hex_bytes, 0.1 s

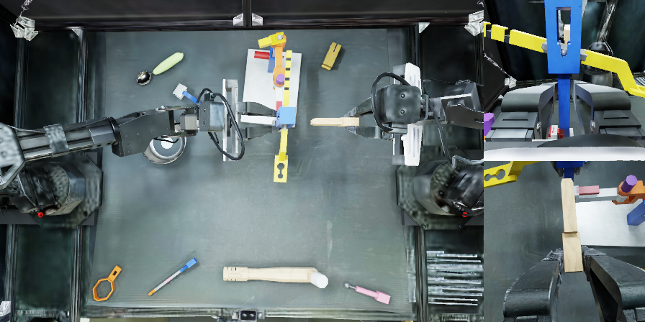R 176 572 113, -69 72 6, 3 -6 100, 13. L 56 618 124, 100 -1 -1, -1 8 -100, 12. Camera 855, -2 100 8, 100 2 0

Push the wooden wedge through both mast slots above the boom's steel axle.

81680A81A7F980180AFFF800800800800800800FFF
